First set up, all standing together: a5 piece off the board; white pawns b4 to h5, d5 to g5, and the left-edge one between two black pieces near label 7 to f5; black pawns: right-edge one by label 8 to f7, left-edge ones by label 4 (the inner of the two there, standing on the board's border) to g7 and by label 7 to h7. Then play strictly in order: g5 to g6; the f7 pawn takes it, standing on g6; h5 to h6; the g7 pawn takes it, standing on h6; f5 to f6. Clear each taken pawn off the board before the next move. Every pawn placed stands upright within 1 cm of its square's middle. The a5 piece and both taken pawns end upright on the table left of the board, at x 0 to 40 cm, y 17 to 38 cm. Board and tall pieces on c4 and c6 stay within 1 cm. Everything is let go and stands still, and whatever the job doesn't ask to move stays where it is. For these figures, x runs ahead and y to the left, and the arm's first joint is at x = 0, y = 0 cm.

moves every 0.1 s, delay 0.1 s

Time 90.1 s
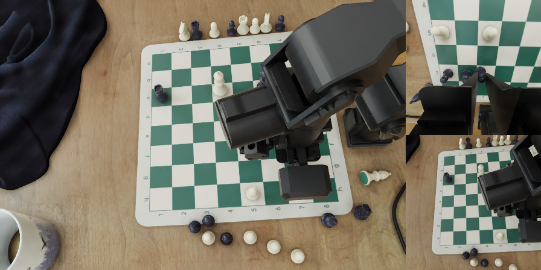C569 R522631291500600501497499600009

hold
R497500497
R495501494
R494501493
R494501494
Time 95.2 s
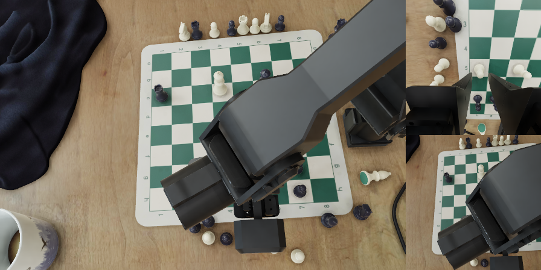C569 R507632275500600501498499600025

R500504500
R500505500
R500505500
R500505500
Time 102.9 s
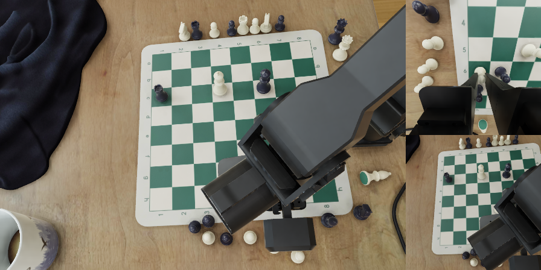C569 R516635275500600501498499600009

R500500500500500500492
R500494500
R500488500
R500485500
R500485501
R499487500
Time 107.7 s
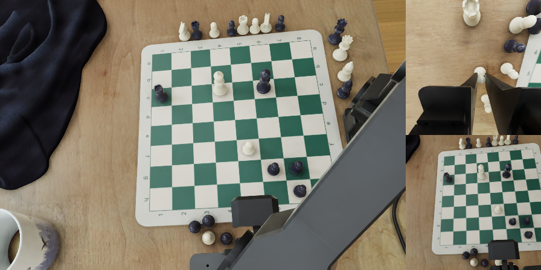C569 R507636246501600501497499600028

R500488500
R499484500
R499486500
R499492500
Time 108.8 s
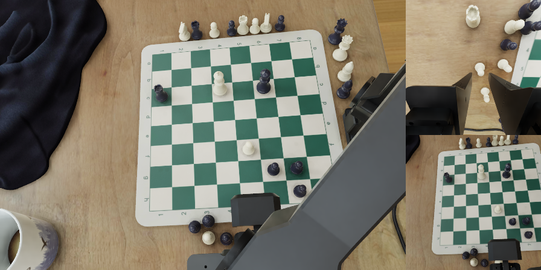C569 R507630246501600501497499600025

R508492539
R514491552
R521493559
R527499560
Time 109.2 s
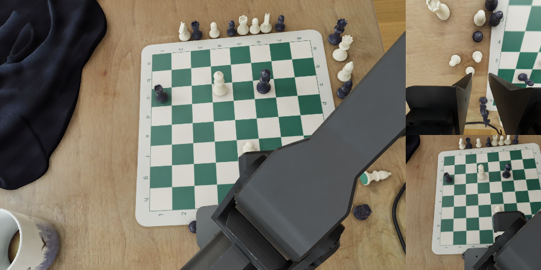C569 R511627262500600501498499600025

R531505554501500500500
R530509545
R526509533
R516507519
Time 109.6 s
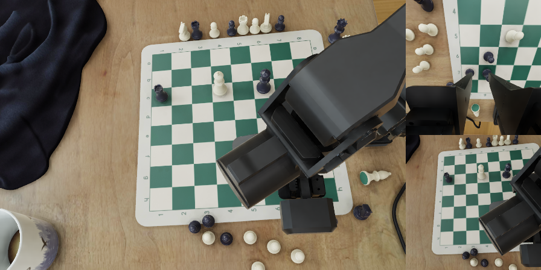C569 R523628281501600501498499600025

R507503507
R501500502
hold
hold
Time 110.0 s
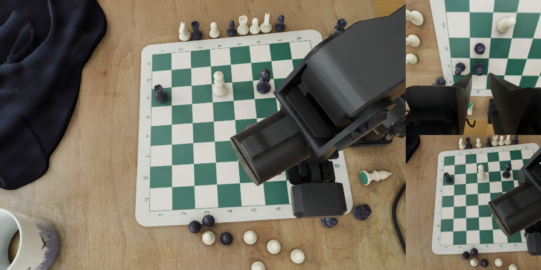C569 R526629285500600501498499600025

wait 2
R500502499
R500504500
R500506500
R500506500
R500505500
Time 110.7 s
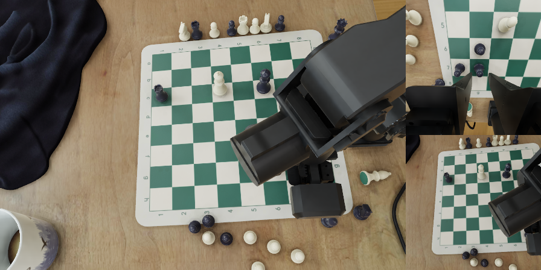C569 R525631285500600501498499600025

R501505500
R501505500
R500505500
R500505500
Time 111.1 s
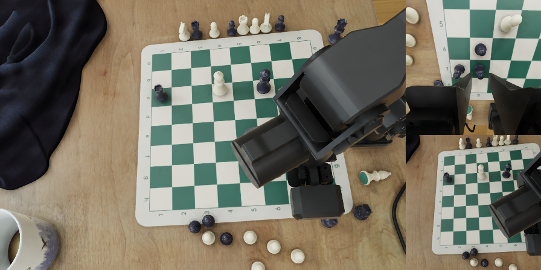C569 R525633285500600501497499600025

R500505501
R500505500
R501505500
R501503500
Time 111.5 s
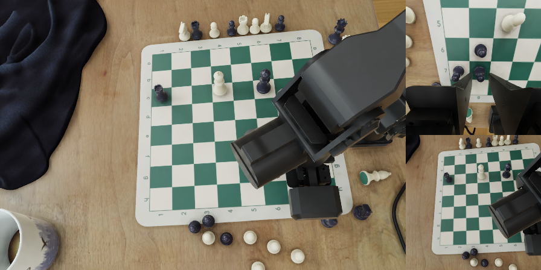C569 R526635285500600501497499600025

hold
hold
hold
R500500500500500500475
R500500500500500500475
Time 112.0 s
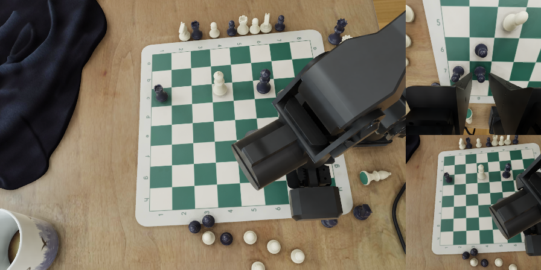C569 R526635285500600501497499600018

R500500500500500500489
R500500500500500500492
R500500500500500500492
R500500501500500500492
R499498499
R499495498
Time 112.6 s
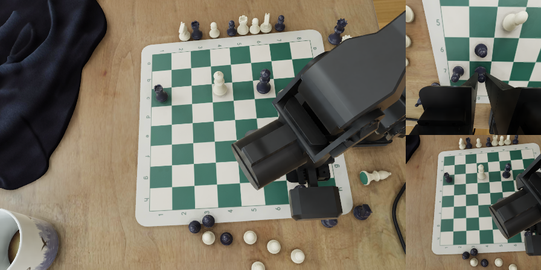C569 R526635285500600501498499600009

R496492495
R493492492
R491491491
R493493493
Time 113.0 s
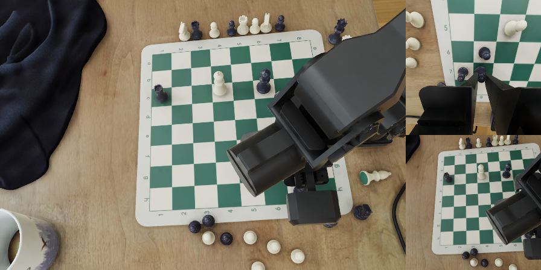C569 R524632282500600501497499600009

R496496496
hold
hold
hold
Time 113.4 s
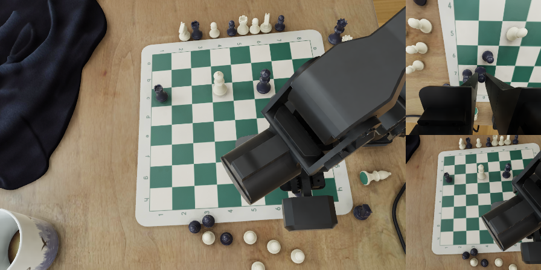C569 R522631281500600501497499600009

R497500497
R494501494
R494501493
R494501494
R495500494
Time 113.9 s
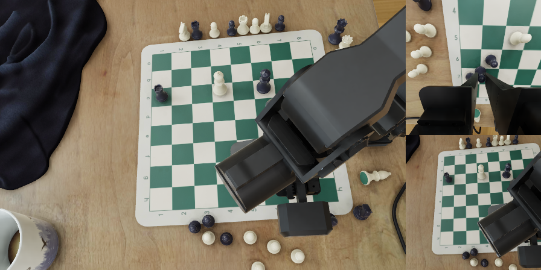C569 R521631279500600501497499600009

R495500495
R497500497
R497501497
R497502497
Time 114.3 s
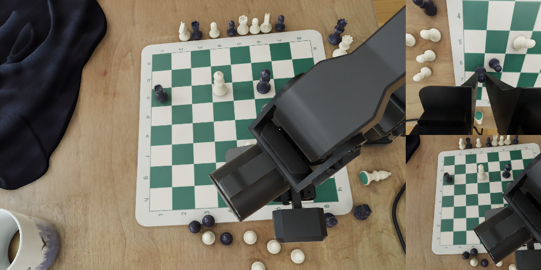C569 R519631277500600501497499600009

R497502497
R497502497
R497502497
R497502497
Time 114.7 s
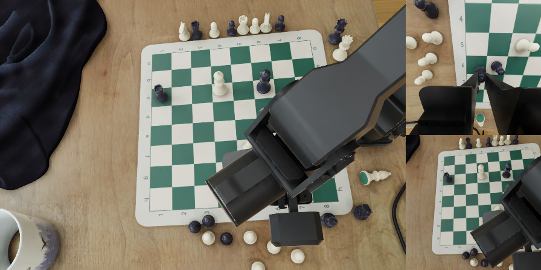C569 R518632276500600501497499600009

R497502497
R498503497
R498503498
R499504499
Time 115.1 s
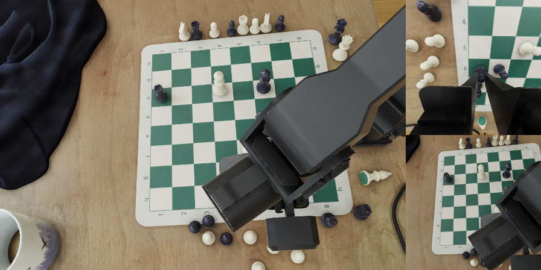C569 R517633275500600501497499600009

R499505499
R499504499
R499502499
hold
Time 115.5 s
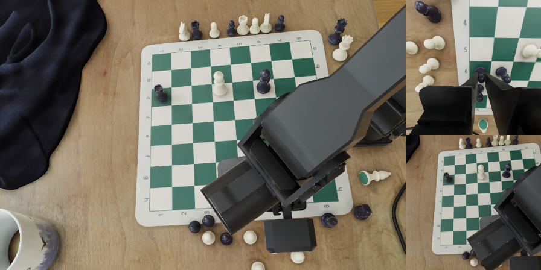C569 R516635275500600501497499600009

hold
hold
R500500500500500500517
R500500500500500500517
R500493500500500500515
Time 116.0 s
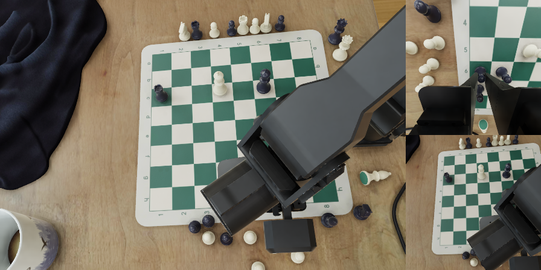C569 R516635275500600501497499600028

R500488500
R500484500
R501485500
R500489500
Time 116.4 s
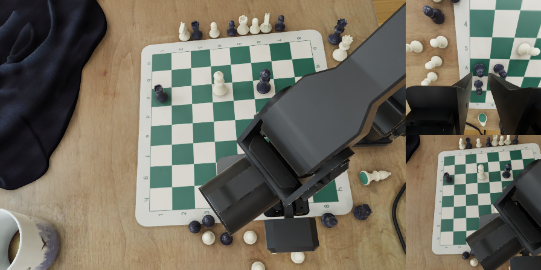C569 R516630275501600501497499600024

R500495500
hold
hold
hold
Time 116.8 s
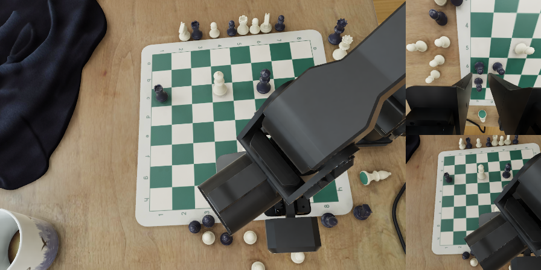C569 R516629275501600501497499600024

R497500504
R489500514
R482502527
R478502536
R480502540
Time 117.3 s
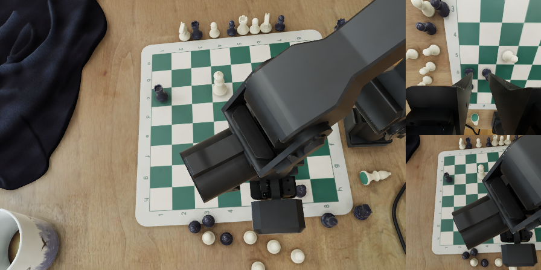C569 R511629282500600501498499600024

R485502536501500500500
R492501525
R497501511
R499500502
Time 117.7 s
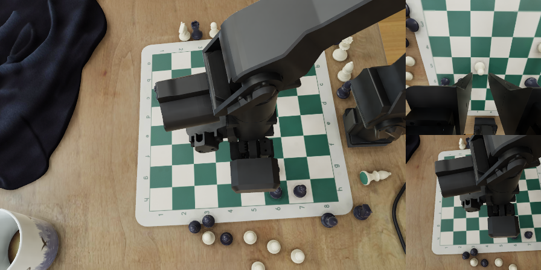C569 R506629294501600501498499600024

hold
hold
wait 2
R500503500
R500505500
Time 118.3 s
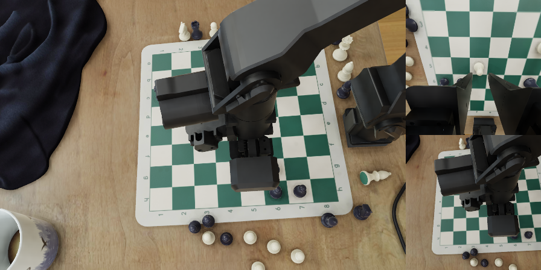C569 R506630294501600501498499600024

R500505500
R501505500
R501505500
R501505500
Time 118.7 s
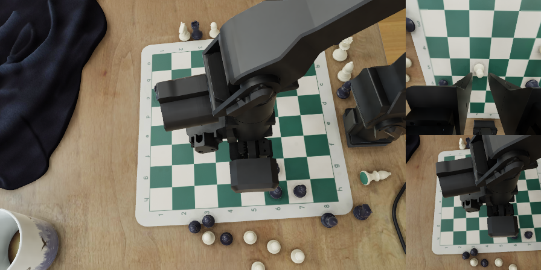C569 R506631294501600501498499600024

R501505500
R501505500
R500505500
R500505501
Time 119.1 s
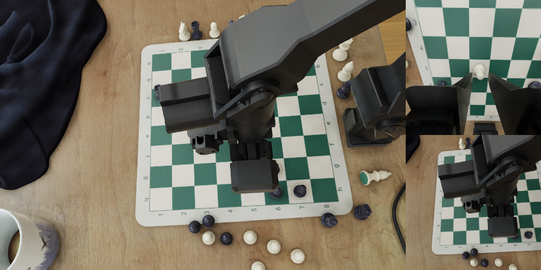C569 R506633294501600501498499600024

R501506500
R501505500
R501503500
hold
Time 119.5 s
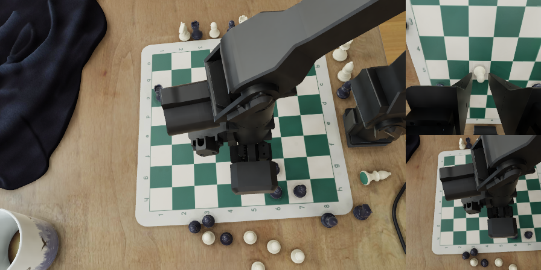C569 R506635294501600501498499600024

hold
hold
R500501500500500500475
R500500500500500500475
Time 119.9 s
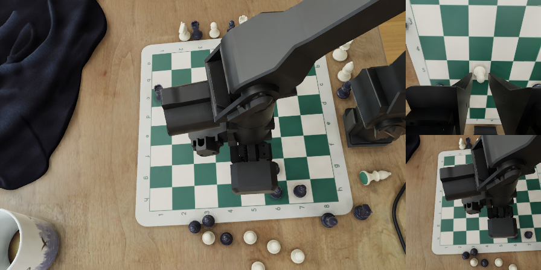C569 R506635294501600501498499600011

R501500500500500500489
R500500500500500500492
R501500500500500500492
R500500500500500500492
R501498500
R502495500
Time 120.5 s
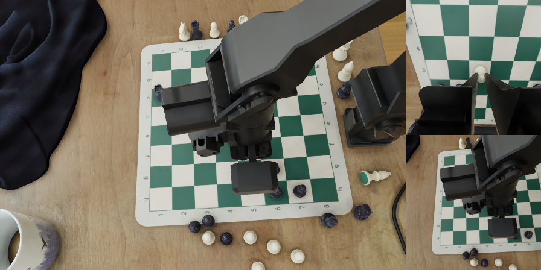C569 R507635294501600501498499600009

R505492500
R510491500
R512491500
R510494500
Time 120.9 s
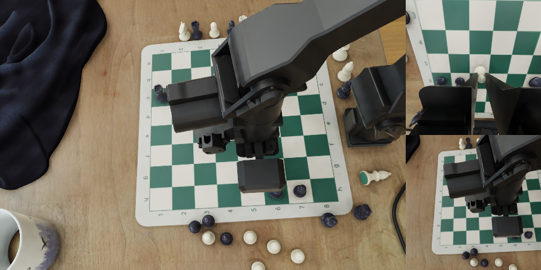C569 R510632294501600501498499600009

R505497500
hold
hold
hold
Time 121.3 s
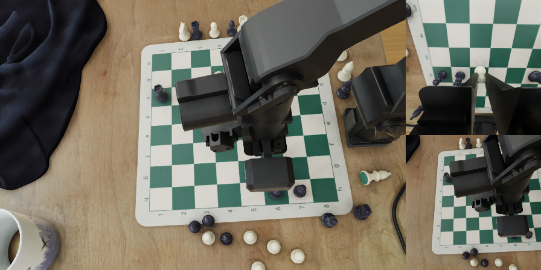C569 R511631294501600501498499600009

hold
R503501501
R505501501
R506501500
R506501500
R505501500
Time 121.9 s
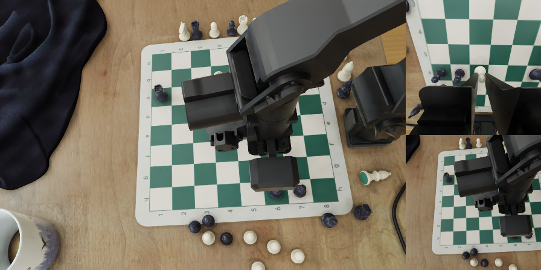C569 R513631294501600501497499600009

R503501500
R502502500
R503503500
R504503500
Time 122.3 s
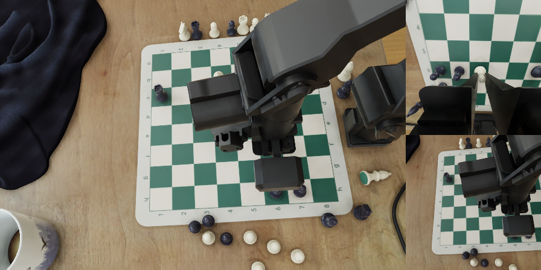C569 R515632294501600501497499600009

R503503500
R503503500
R502503500
R501504500
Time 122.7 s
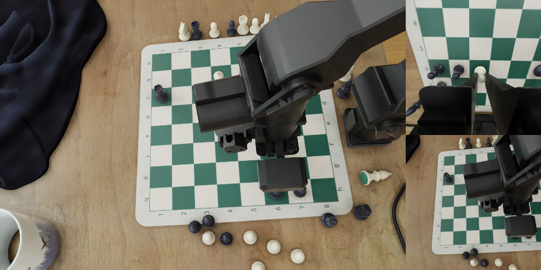C569 R516633294501600501497499600009

R500504500
R500504500
R501504500
R500502500
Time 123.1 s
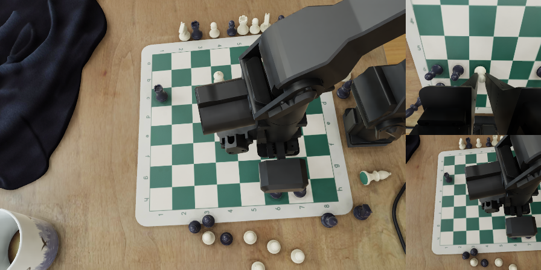C569 R516635294500600501497499600009

hold
hold
hold
R500500500500500500517
R500500500500500500517
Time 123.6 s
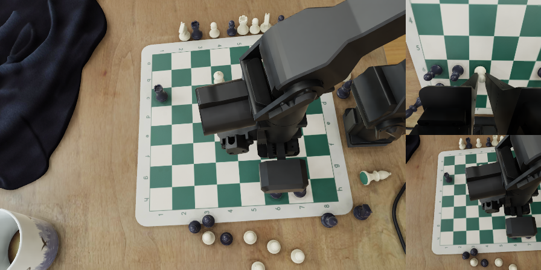C569 R516635294501600501497499600009

R500494500500500500515
R500488500
R500484500
R500486500
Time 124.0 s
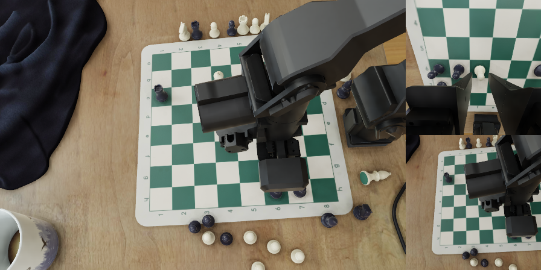C569 R517631294501600501497499600025

R500492500
R499497500
hold
hold
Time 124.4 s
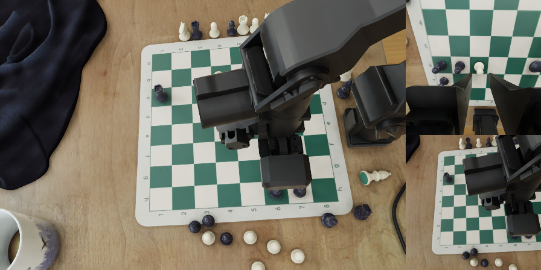C569 R516629294501600501497499600025

R497493500
R491477499
R487458499
R486448500
R491451500
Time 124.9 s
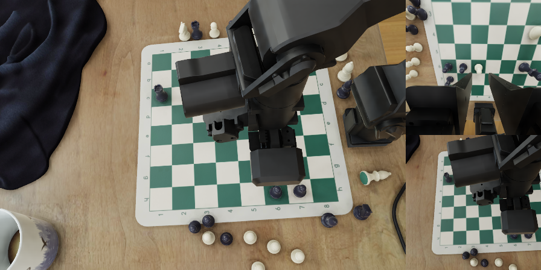C569 R512615294501600501498499600025

R495466500
R498485500
R500497500
hold
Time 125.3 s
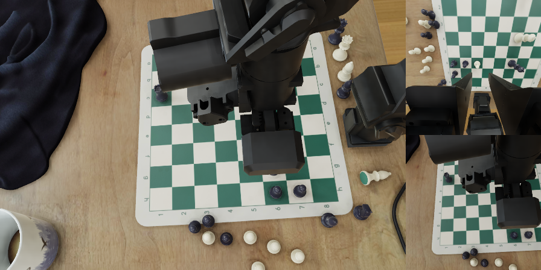C569 R510607294500600501498499600025

hold
hold
hold
hold
